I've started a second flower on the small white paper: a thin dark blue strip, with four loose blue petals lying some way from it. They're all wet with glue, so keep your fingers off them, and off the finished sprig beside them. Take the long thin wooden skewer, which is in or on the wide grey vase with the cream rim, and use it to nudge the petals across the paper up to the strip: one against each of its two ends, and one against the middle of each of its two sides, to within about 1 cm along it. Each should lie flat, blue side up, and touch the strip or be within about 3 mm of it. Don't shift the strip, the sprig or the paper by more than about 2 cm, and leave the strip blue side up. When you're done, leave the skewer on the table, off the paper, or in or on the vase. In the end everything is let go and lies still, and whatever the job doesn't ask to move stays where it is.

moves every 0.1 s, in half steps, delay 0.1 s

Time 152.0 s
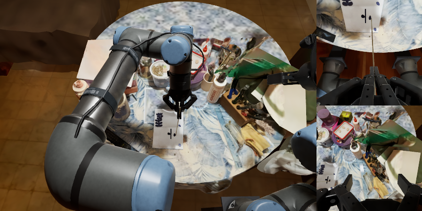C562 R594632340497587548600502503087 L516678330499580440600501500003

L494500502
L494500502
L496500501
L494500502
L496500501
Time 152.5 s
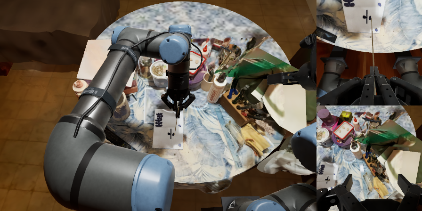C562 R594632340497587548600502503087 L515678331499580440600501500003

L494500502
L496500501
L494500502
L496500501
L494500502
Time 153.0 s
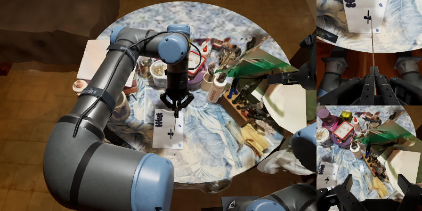C562 R594632340497587548600502503087 L513678331499580440600501500003

L496500501
hold
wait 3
L503496500
L504492499
L506486501
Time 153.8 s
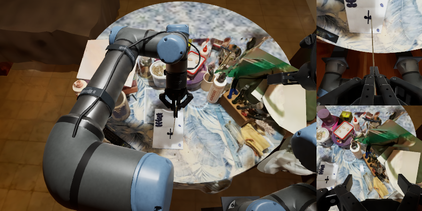C562 R594632340497587548600502503087 L513677331499580440600501500003

L504482499
L503486500
L503492500
hold
hold
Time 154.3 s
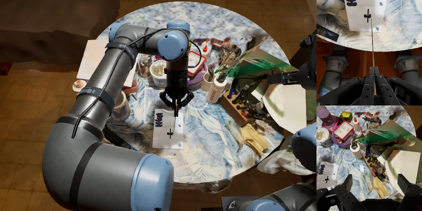C562 R594632340497587548600502503087 L513675331499580440600501500003

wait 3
L521502471
L558506415
L570508391
L544504426
L511502479
hold
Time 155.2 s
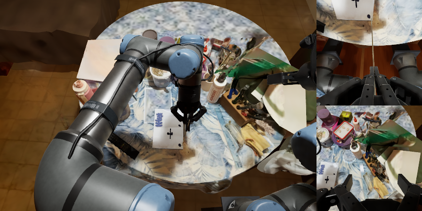C562 R594632340497587548600502503087 L523676317499580440600501500003

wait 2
L498506501
L499510498
L499512498
L499510498
L497506502
L494504502
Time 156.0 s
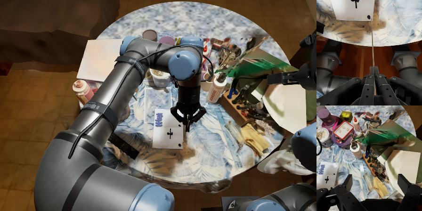C562 R594632340497587548600502503087 L523677317499580440600501500003

L491502505
L488500504
L488500504
L490500503
L491500502
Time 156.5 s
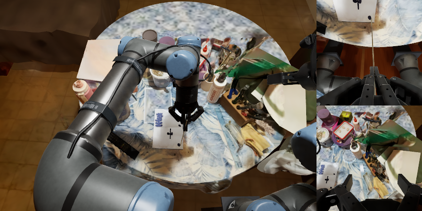C562 R594632340497587548600502503087 L521678318499580440600501500003

L491500502
L493500500
L493500500
L494498502
L494498502
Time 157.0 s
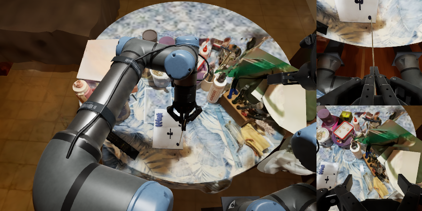C562 R594632340497587548600502503087 L519678318499580440600501500003

L494498502
L494500502
L494500502
L493500500
L493498500
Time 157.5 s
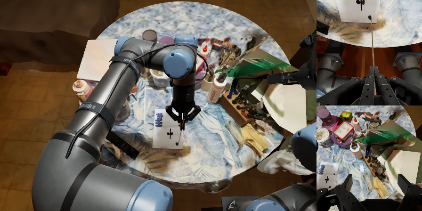C562 R594632340497587548600502503087 L518678318499580440600501500003

L493498500
L494498502
L494500502
hold
hold
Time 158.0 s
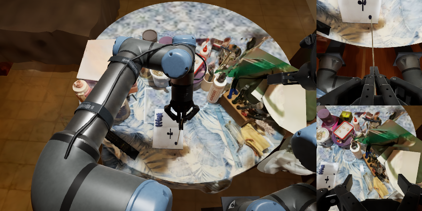C562 R594632340497587548600502503087 L517678319499580440600501500003

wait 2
L504498505
L506498511
L506498511
L502502503
L499502498
L494502499
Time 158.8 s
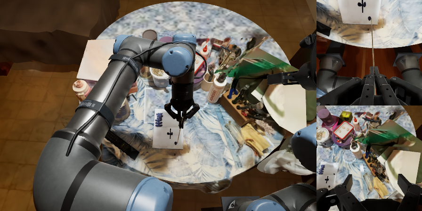C562 R594632340497587548600502503087 L518677320499580440600501500003

L491500502
L490500503
L491500502
L491500502
L491500502
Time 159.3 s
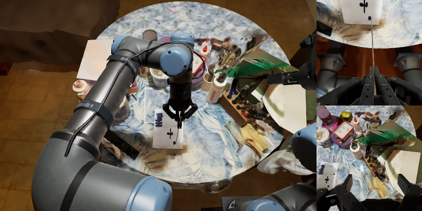C562 R594632340497587548600502503087 L516678321499580440600501500003

L493500500
L493500500
L496500501
L494500502
L494500499
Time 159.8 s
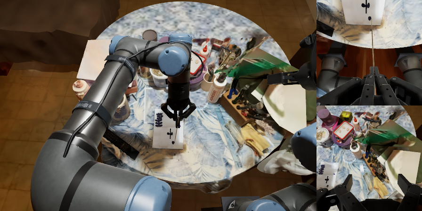C562 R594632340497587548600502503087 L514678321499580440600501500003

L493500500
L494500499
L496500501
L496500501
L494500502
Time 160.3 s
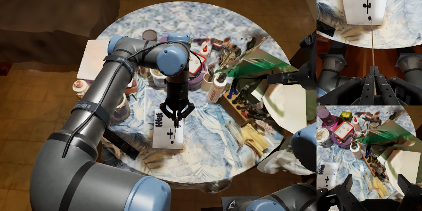C562 R594632340497587548600502503087 L513678321499580440600501500003

L493498500
L494498499
hold
hold
hold
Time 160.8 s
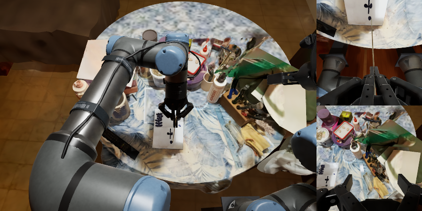C562 R594632340497587548600502503087 L512677321499580440600501500003

hold
L502500499
L505500496
L502500493
L501500492
L495500494
L494502495
L494502495
L497500500
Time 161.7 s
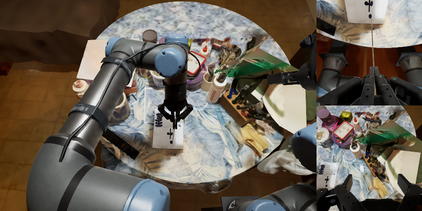C562 R594632340497587548600502503087 L512678319499580440600501500003

L499498506
L499498508
L497500510
L498500507
L498502507
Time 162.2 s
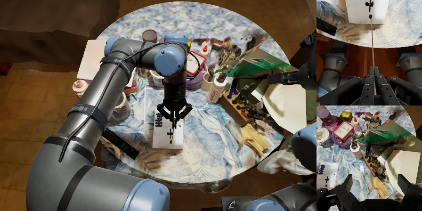C562 R594632340497587548600502503087 L511677320499580440600501500003

L498502507
L498502507
L499500508
L499500508
L499500508
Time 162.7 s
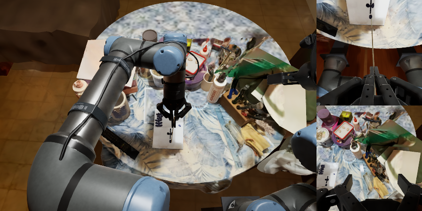C562 R594632340497587548600502503087 L510677322499580440600501500003

L498500507
L498500507
L498502507
L499502506
hold
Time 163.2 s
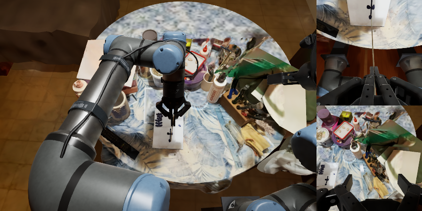C562 R594632340497587548600502503087 L510677322499580440600501500003

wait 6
L500498497
L504494495
L504486495
L502480496
L500484497
L500492497
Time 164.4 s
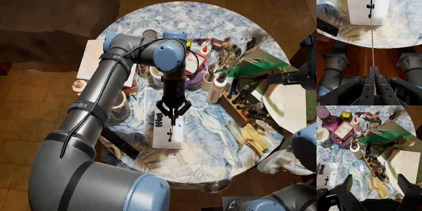C562 R594632340497587548600502503087 L510675322499580440600501500003

hold
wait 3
L510500513
L529498544
L553498583
L566504603
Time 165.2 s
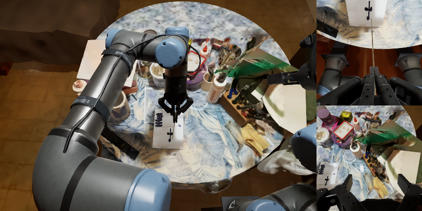C562 R594632340497587548600502503087 L515674329499580440600501500003

L567510597
L550512568
L524508532
L506504508
hold
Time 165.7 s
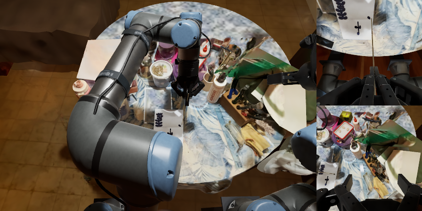C562 R594632340497587548600502503087 L524675343499580440600501500003

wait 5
L499504498
L500510497
L500512497
L500510500
L497506500
L493504498
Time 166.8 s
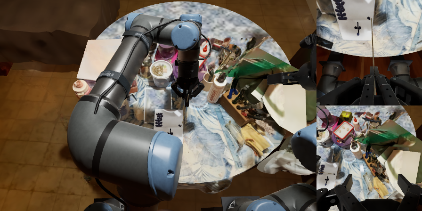C562 R594632340497587548600502503087 L524677343499580440600501500003

L489502499
L487498500
L488498501
L489498499
L492498499
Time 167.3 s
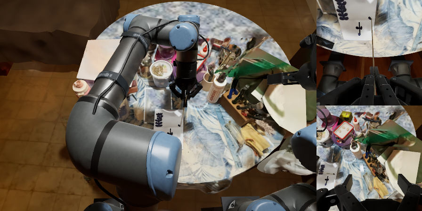C562 R594632340497587548600502503087 L522678343499580440600501500003

L492498499
L493498500
L492500499
L492500499
L492500499
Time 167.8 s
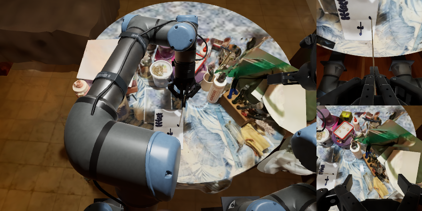C562 R594632340497587548600502503087 L521678342499580440600501500003

L493498500
L493498500
L493498500
L492498499
L492498499
